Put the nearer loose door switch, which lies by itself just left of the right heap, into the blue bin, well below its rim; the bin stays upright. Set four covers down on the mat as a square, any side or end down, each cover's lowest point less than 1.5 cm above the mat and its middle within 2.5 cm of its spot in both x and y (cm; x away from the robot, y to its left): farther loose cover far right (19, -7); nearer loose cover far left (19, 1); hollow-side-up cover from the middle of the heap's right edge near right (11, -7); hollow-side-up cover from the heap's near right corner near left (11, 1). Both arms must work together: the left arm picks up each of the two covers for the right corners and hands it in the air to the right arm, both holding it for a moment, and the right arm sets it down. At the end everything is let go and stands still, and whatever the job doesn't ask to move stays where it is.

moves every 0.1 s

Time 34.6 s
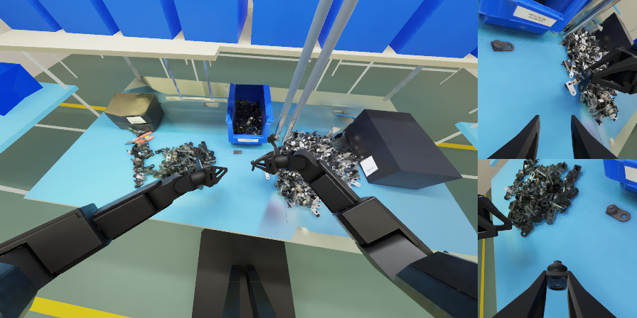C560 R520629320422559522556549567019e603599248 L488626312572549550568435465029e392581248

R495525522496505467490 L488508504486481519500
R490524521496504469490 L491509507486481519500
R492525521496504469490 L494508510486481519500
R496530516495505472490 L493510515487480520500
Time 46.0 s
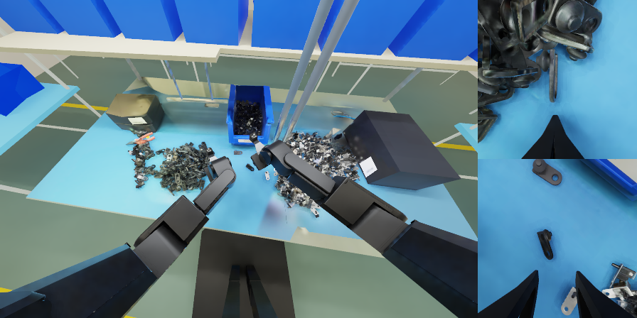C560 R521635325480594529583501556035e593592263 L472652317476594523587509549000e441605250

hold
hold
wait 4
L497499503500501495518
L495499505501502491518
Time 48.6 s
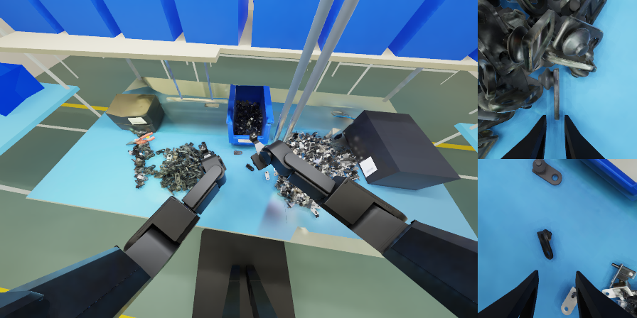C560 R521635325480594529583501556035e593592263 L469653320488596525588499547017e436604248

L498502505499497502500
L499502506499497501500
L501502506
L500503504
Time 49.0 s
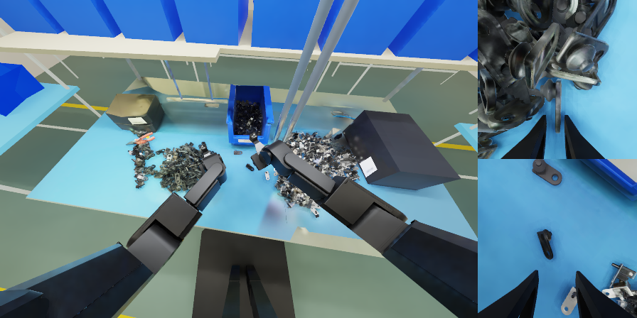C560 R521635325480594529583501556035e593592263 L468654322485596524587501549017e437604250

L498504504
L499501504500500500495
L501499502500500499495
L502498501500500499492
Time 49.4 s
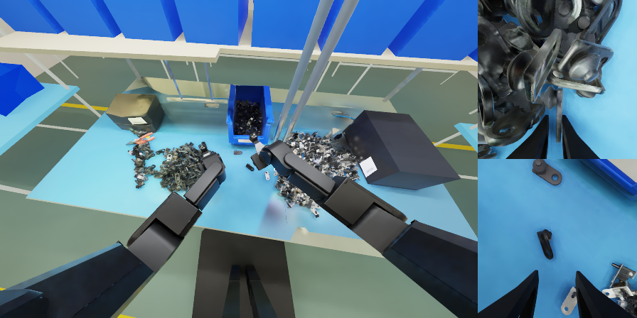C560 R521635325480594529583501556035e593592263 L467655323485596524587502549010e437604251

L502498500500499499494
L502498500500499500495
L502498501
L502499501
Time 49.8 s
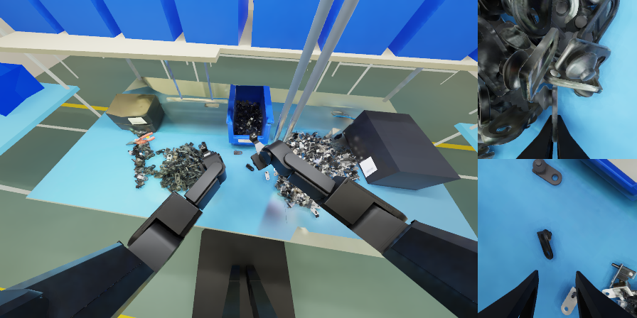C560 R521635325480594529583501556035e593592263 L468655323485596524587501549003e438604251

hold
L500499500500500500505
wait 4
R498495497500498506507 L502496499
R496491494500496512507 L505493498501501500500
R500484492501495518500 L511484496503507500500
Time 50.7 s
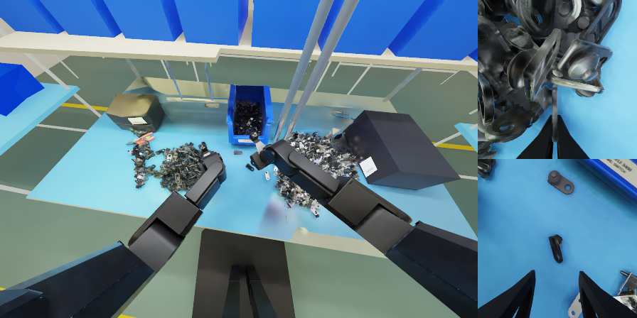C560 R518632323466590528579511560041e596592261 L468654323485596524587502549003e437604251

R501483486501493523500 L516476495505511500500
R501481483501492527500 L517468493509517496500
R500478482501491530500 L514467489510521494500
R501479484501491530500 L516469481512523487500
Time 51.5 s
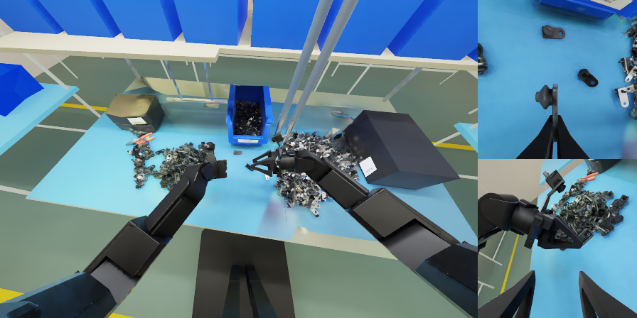C560 R512612308403523507519556580042e608591250 L486634315547574548588455483003e416603233

R502495490498494523500 L512475480514522477500
R500498494497496518500 L511479480513522478500
R496499496497497514500 L511482481512522478500
R497501498498498507500 L509490481510521480500
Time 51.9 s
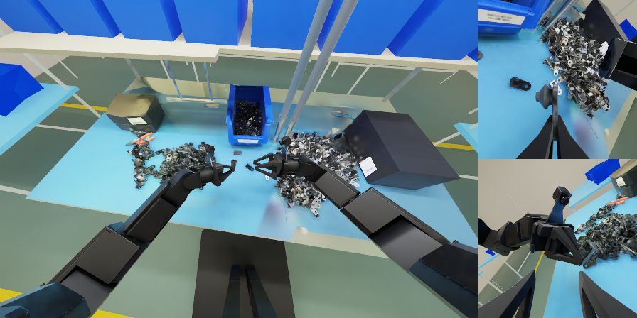C560 R512609305400498500499559581042e606593250 L495621307585537538553436444003e406598230

R497505501 L510491484511521480500
R497503501 L512489487511521480500e497493530
R497501501 L511492490509519482500e504497533
R497501501 L507498492506515487500
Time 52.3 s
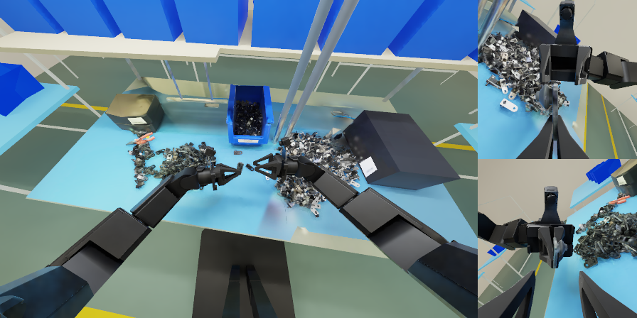C560 R513606305400498500498560580042e606590250 L502610300599504512512439421003e406593239

R497501501 L506500496503510490500
R498500501 L506500497500505495500
L503502500
hold
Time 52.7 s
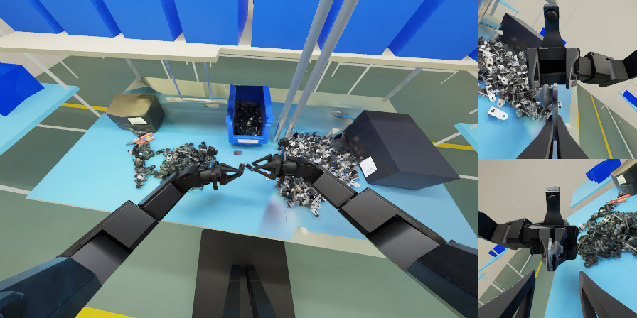C560 R513607305400497500498560580042e606591250 L503610300600497506503441420003e409594243

R499498501 L500500498
L500500498
L500500498
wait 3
R491498499
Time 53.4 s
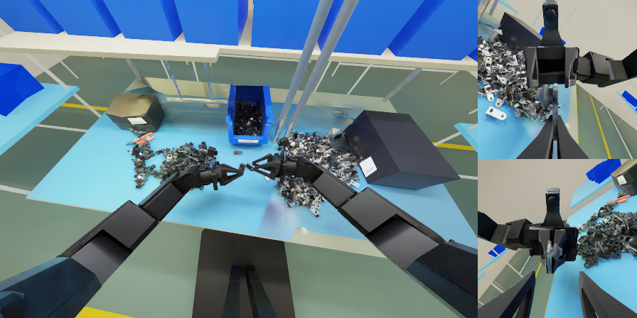C560 R512607305400497500498561580042e605591251 L504610299600497506503440420003e409594243

R483497498
R479495496
R483495494
R487496494
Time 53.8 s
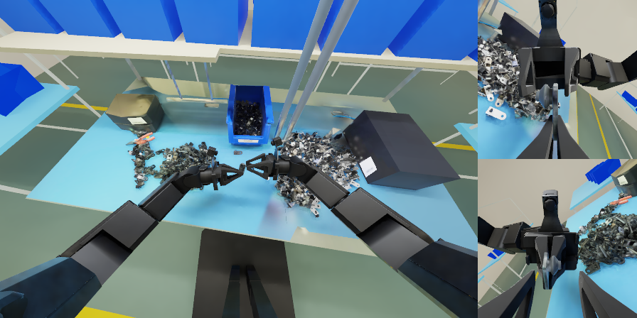C560 R506607306400497500499561579042e601593251 L504610299600497506502440420003e409594243

R489497495
R490497495
R490498495
R491498495
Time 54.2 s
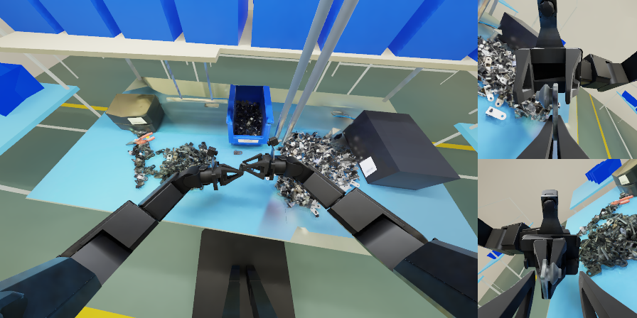C560 R503607306400497500499561579042e599594252 L504610299600497506502440420003e409594243

R490497495
R491497495
R494497495501499500460
R497498496501499500460
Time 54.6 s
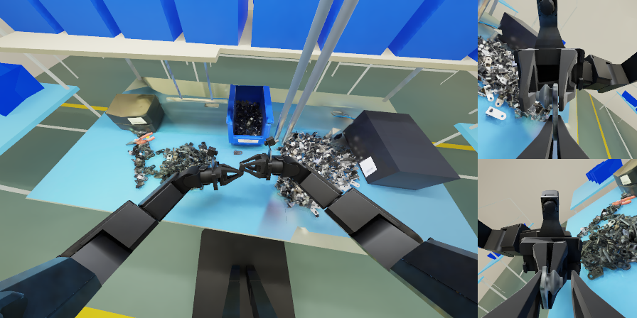C560 R501606305400497500498561579021e598595252 L504610300600497506503440420003e409594243

R499498496501499500474
R499499497500500500485
R499499497500500499485
R499499497500500500485
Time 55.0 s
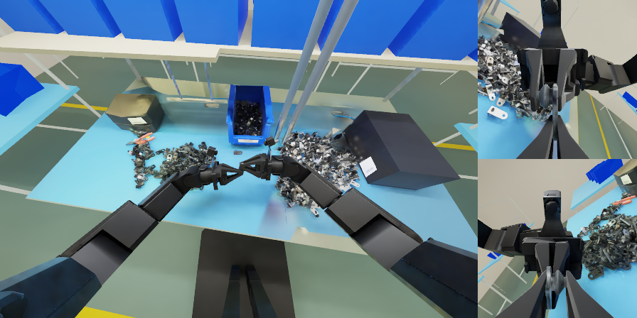C560 R501606305400497500498561579016e598595252 L504610300600497506503440420003e409594243

R500499497
R500499498
hold
R500499498
R500499498
R500499499
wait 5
L500499500500500500540
L500499500500500500540
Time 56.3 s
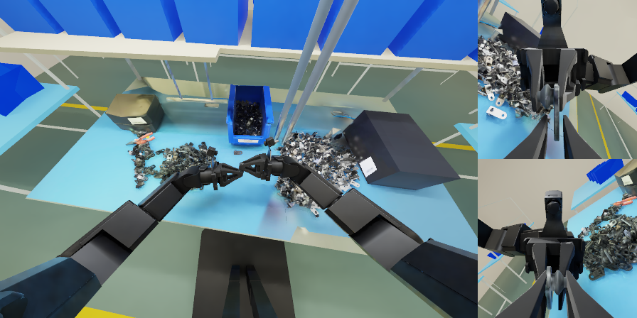C560 R500606305400497500498561579016e598595252 L504610300600497506503440420024e409594243

L499499501500500500540
L499499501500500500528
L500499500500500500516
L500499500500500500506
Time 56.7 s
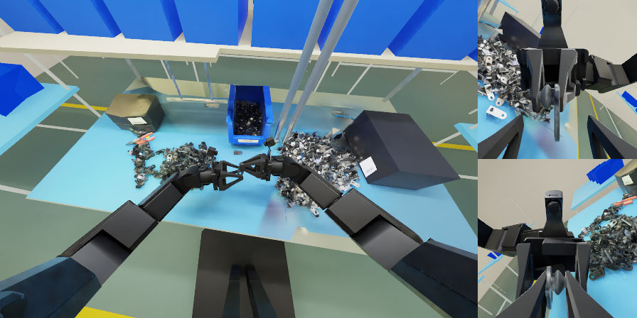C560 R500606304400497500498561579016e598595251 L504610300600497506503440420061e409594243

hold
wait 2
R507502501500501497490 L493500502500498502500
R515506502500501493490 L485501503499497504500
R518515501499504484490 L476504507498493510500
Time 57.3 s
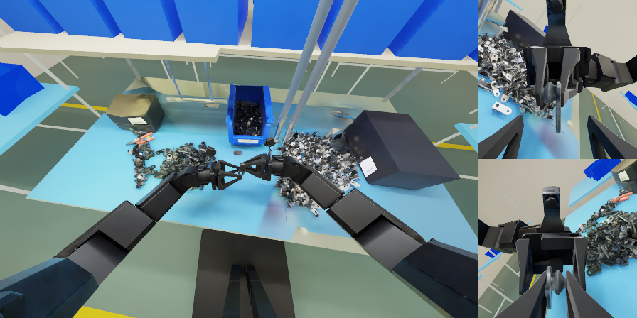C560 R502609306400505502504562578016e600594251 L501612301600502509509439422061e406593242

R522524503499507476490 L472505510497490515500
R516526500499507470490 L474504512496487520500
R510528502498508466490 L477505516495484524500
R504524501499508466490 L480500516495484524500
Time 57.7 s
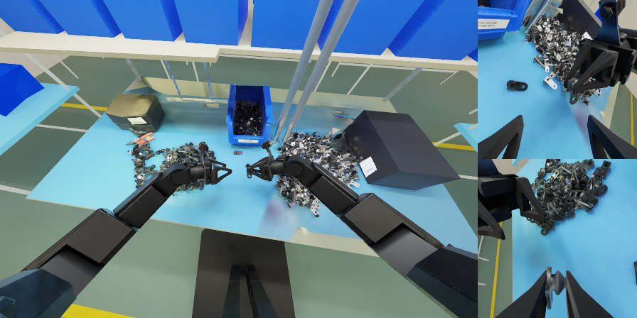C560 R510625309416553514545553572016e604592248 L489619309588538529547440435061e399588237

R501527498498507466490 L483499516496484525500
R496526496497507468490 L484498518496484525500
R492524499498506469490 L486498518495484524500
R491522502498505472490 L489498522496484525500
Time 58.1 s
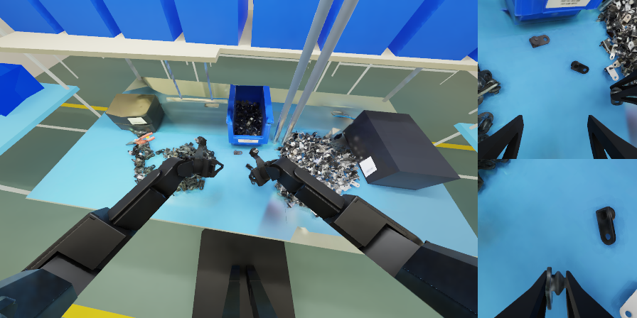C560 R513641308457588518575524561016e596596251 L477626317552574542584464459061e401589239

R494523508499506474490 L493496524496484524500
R496524506499504479490 L495497522496486521500
R498525502498503484490 L495501519496487519500
R502517503499502489490 L496503516496490515500
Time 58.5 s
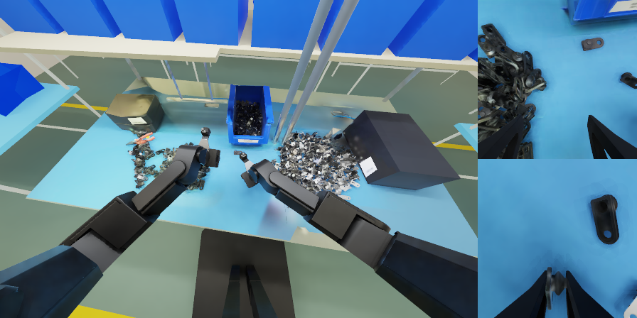C560 R512650308483597518583504556016e585599257 L472626325515588544598492481061e409592251

R501509504499501494490 L497506512496493511500e512495529
R502501506501500497521 L496504508498496507500e504494518
R501498506501500498521 L499501505
R501497506501500499517 L498500502
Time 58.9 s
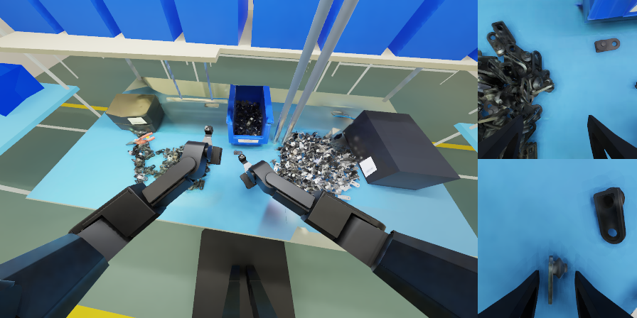C560 R512652308487598517583502555035e584599258 L471627327507590542599499486061e411591257

R500497506 L499500502
R500497506 L499499502
R500497506
R500498504 L500498501
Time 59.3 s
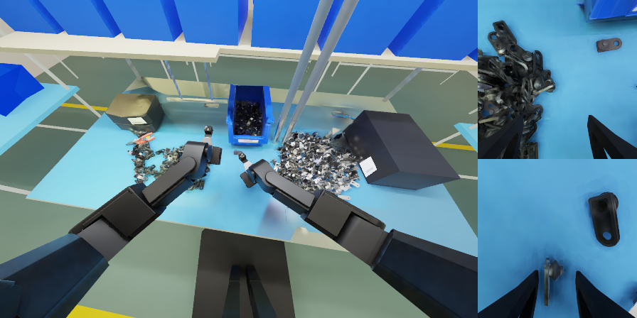C560 R513652309487598518584501555035e584599258 L470628327506591542599500486061e411591257

L501498501
hold
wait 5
R501490499 L508502504501499500500
R502481499501500500500 L515505508
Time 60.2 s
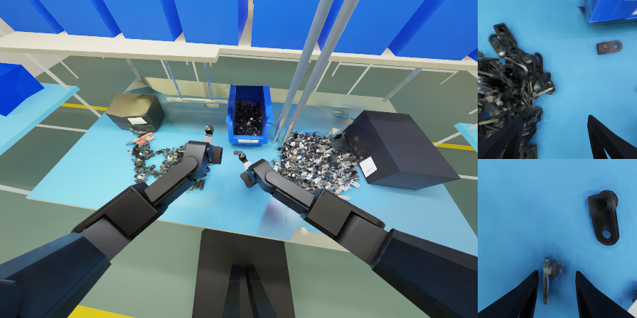C560 R513651309488598516584501555035e585598258 L472628328506590543599500487061e414592258

R509469497505499502500 L530511513502499500500
R517462494507499503500 L535514518503498501500
R533466487507500504500 L544520520502498501500
R537471481507500505500e549484478 L544523523503498502500
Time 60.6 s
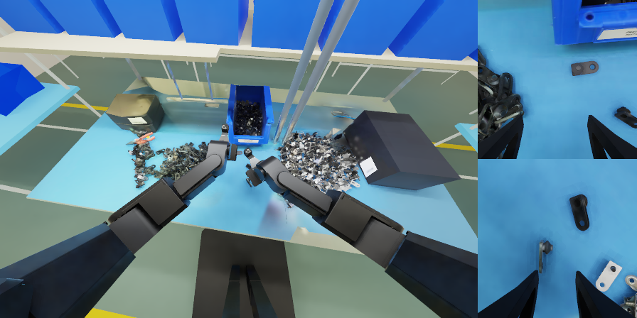C560 R519638308484595525583499556035e593596256 L488633336504587548599502489061e428596264

R534481478505501504500e543484477 L536527521502498501500
R527485482504499503500 L525528519501497502500
R512493484501499503500 L511526514499497502500e522498510
R504497489 L505522511
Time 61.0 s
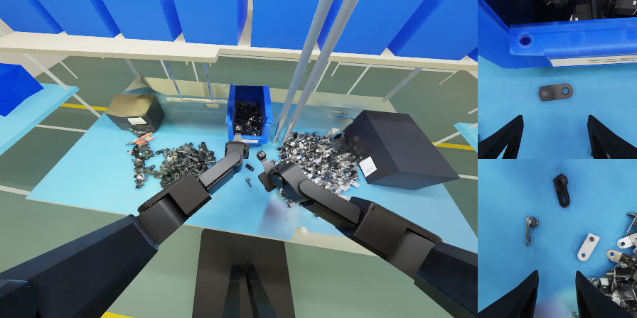C560 R526637304481593530583499556035e603595251 L498645344502586551600503491061e441600269

R503498495 L498512507
R503498496 L498506501
R503498495
R504498496
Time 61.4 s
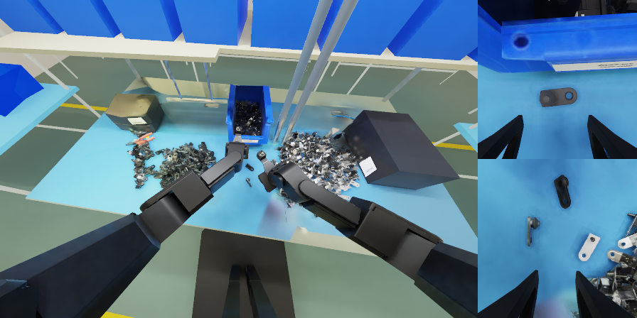C560 R526637303480593531583499556035e603595251 L497648345500586550600504492061e442599270

R504499496
R503500497
hold
hold
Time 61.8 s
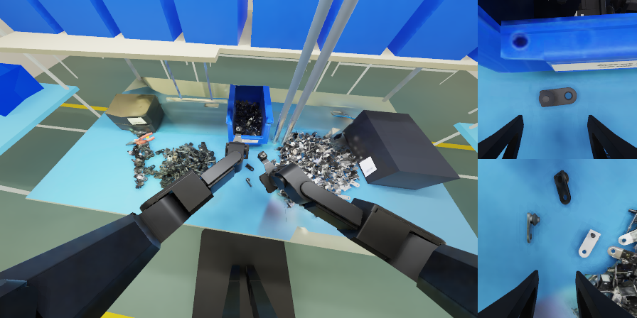C560 R527637302480593530583500555035e604595250 L497648345501586550600504492061e442599270

hold
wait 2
L501505502501501500500
L502510505
L501512504
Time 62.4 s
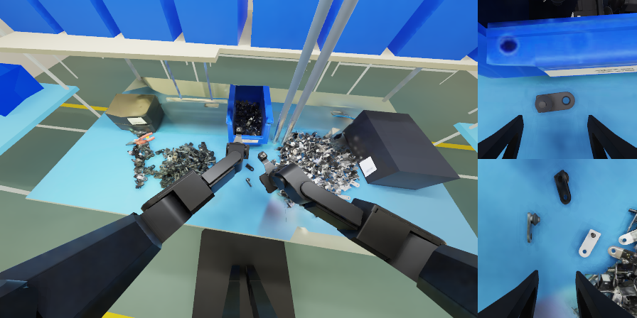C560 R527637302480593530583500555035e604595250 L498650346502586551600503491061e443600270

L499507502
L499504503
L499504504
L499505505
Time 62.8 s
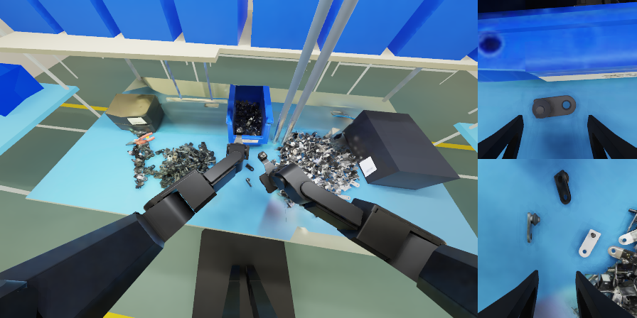C560 R527637302480593530583500555035e604595250 L498653347502586551600503491061e445599271

L499506505
L499506504
L498505503
L499502501
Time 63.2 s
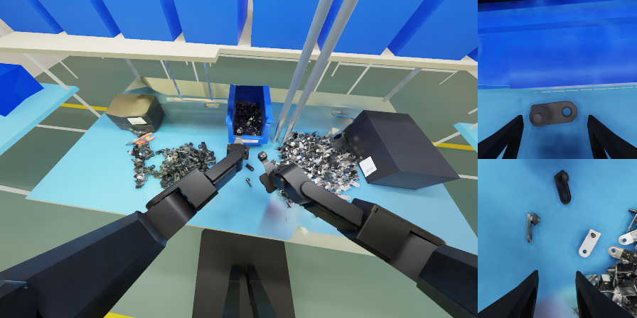C560 R527637302480593530583500555035e604595250 L498655349502586551600504491061e446599272

L498499501
L499498501
L499498501
L499498501
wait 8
L500502502
L500504503500501501500
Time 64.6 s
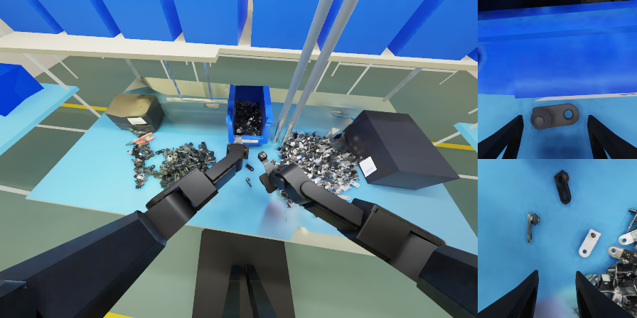C560 R527637302480593530583500555035e604595250 L498655350501586551599504491061e446599272

L500507502
L501508501
L502508501
L501505500
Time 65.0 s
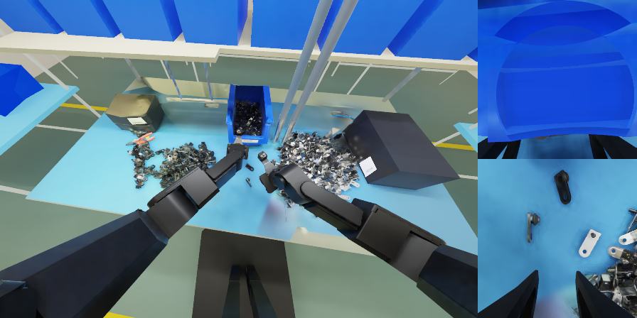C560 R527637302480593530583500555035e604595250 L498657351501586552599505490061e447599273

L501503499
L500503498499500500460
L501503498499500500460
L499503498499500500460
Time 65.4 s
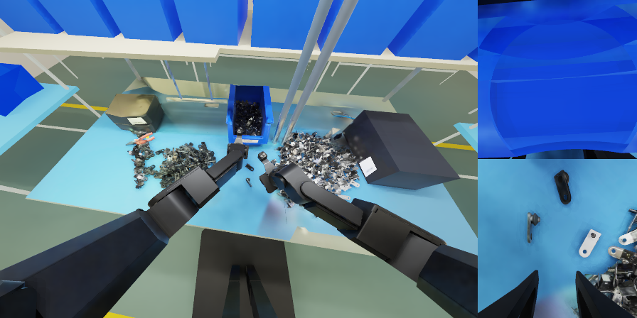C560 R527637302480593530583500555035e604595250 L498658351501586551599505490046e447599273

L499502498499500500460
L499502498499500500460
L499502498499500500460
L499502498
L499502498
L499502498
L499502498
L499502498
L499502498
L499502498
L499502498
L499502498
L499502498
R502501503502504498496 L498496492
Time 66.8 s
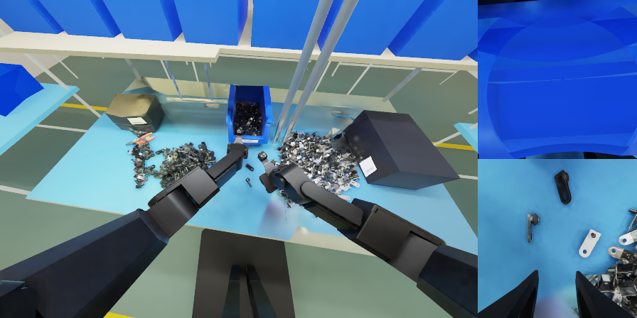C560 R527637303481593531584499554035e603595249 L498658351502586551599504490046e447599272

R503503505504509496500 L497490486
R502508506506515495500 L498483474
R499512507507519494500 L497480463501500499490
R498518505506520493500 L500487459501500497490
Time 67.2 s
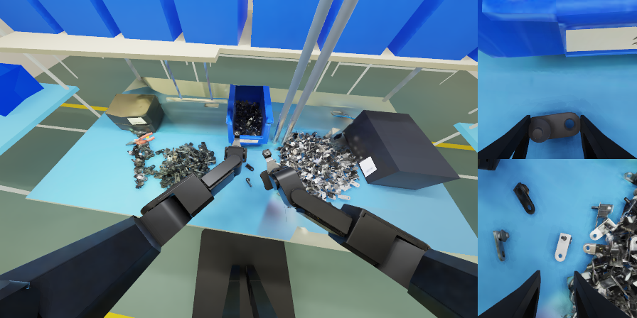C560 R532638308499589546594485530031e597599247 L495653342499587549600505493046e442601267

R499519506506520493500 L504493461502500495490
R498517503504515494500 L504501473501499497490
R498515502502510495500 L503508483
R498509500501505497500 L502506493501500499490
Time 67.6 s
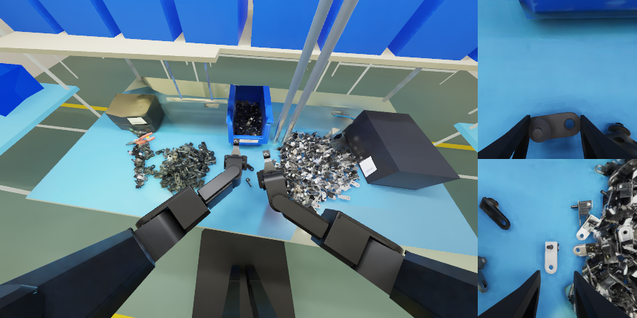C560 R533642311515585551597477509031e588604245 L496654334501586551600502495046e440604260

R496506498 L501506495
R496503498 L501507493499500499519
R496502499 L501504494499500499519
R496502499 L502501495499500499517
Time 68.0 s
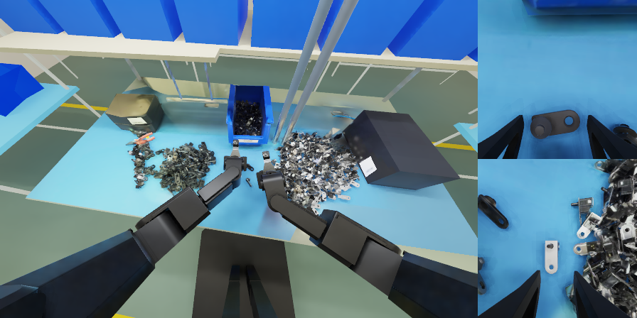C560 R533643310516585551597476509031e587605245 L495656333501586551600501495061e440604259

R496501499 L502500495
R497500499 L503500495
R498500499 L503500496
L503499496
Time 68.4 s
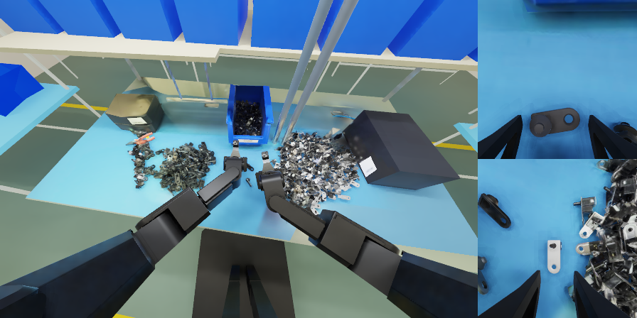C560 R533643310516585550597476509031e586605245 L495656333501586551600501495063e440605259

L502499498
L502498499
L501498499
hold
hold
L501498500
L501498500
L500498500
L501498500
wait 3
L499489499
L498479499
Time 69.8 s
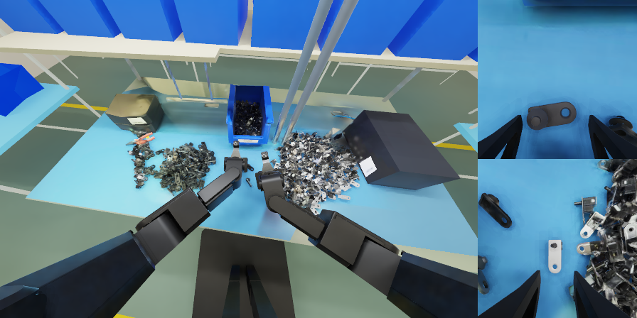C560 R532643310516585550597476509031e586605245 L496655331502587549600500496063e439605259

L490470494501501500495
L481468488500502501495
L466476477499503502495
L461485466498504501495
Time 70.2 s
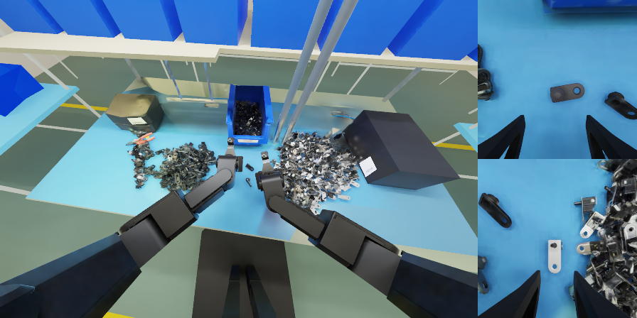C560 R532643310516585550597476509031e586605245 L489645324503588547600500493056e429603256

L453495454496504501495
L450497452495504501495
L450497453495503501495
L450495457496503501495
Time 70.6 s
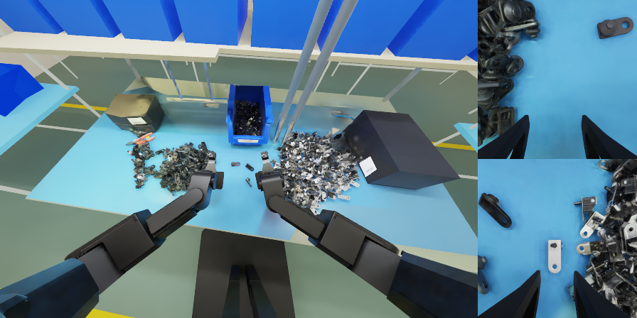C560 R532643310516585550597476509031e586605245 L470645305504592539599500489049e410598242

L456498463496503501495
L459501469496502501495
L471504482498502501495
L478505492499501502495
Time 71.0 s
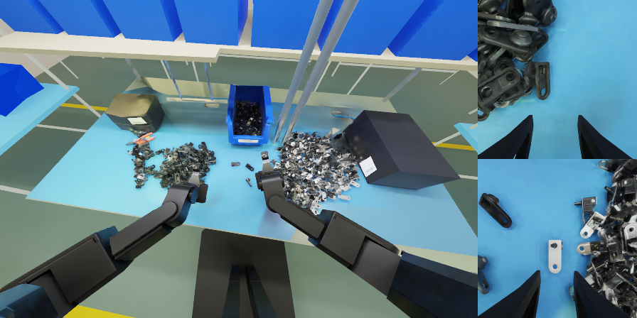C560 R532643310516585550597476509031e586605245 L458647294506594535599500485041e397591232

L489503498499500501495
L491501501500500502495
L492501500500500502495
L492501500500499502495
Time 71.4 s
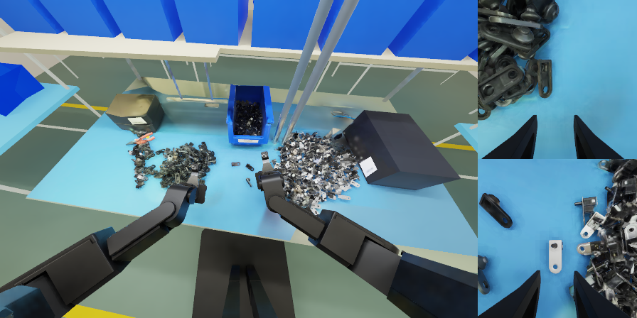C560 R533640310516585550597476509031e587602245 L458644293506594535599499485033e397588231

L493501500499499502495
L494501500
L494500501
L496499501
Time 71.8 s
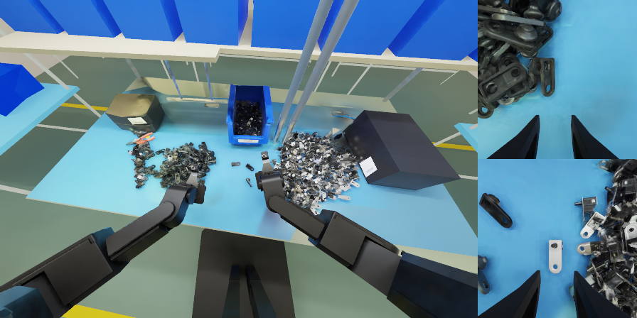C560 R533640310516585550597476509031e587602245 L457644293505594534599500485030e397587231

L498499501
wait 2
L500499503499506502500
L500498504498512503500
L498495510498520507500
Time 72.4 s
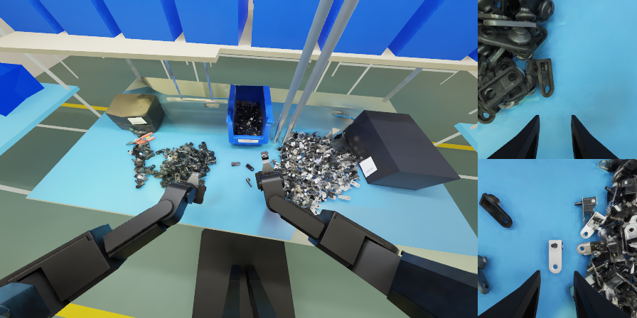C560 R533640310516585550597476509031e587602245 L457644294506595531596503472030e395585234

L499495512496527509500
L500494515496531510500
L498494516496531511500
L498495514495532511500
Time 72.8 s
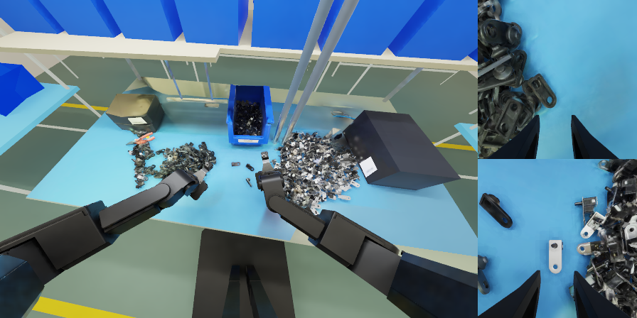C560 R533640310516585550597476509031e587602245 L459642298506598521572511431030e391577248

L499496514495532511500
L497497514495533512529
L497499512495533512529
Re497501494 L496502509495532511517
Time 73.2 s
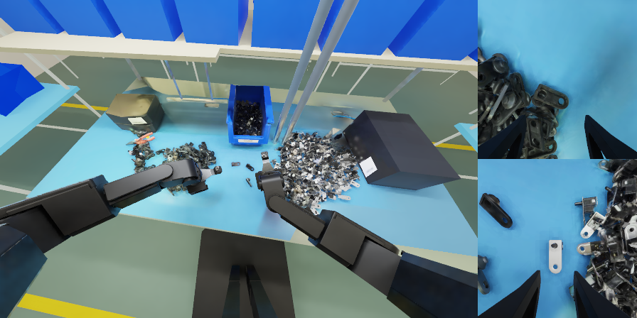C560 R533640310516585551597476510031e587602244 L458641301498599512527512405056e391570263

Re497501494 L498505506495532511500e510482537
L500507505495529510500e514485535
R503497503 L502507505496528509500
R503505508500500499500 L501510505497520506500
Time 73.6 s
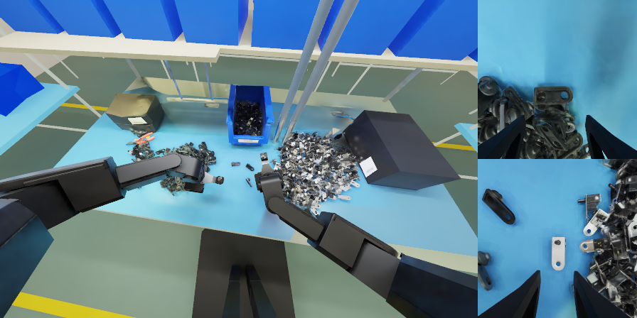C560 R533641309516585550597476510031e586603243 L456644301488599508485506401057e395565274

R503514512 L501513503498513504500
R503521512 L500511504500507503500
R503519515 L502508502
R503509512 L503503503
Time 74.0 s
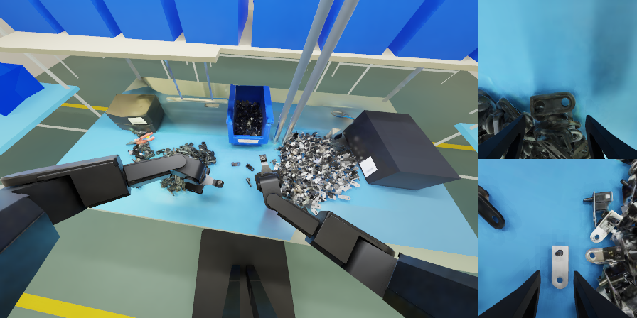C560 R534649312517585550596475510031e585603243 L455648302486599508477504403057e397565276

R502500508 L504501501
R499496506 L505500501
R499495506 L505500500
R499495506 L505500500
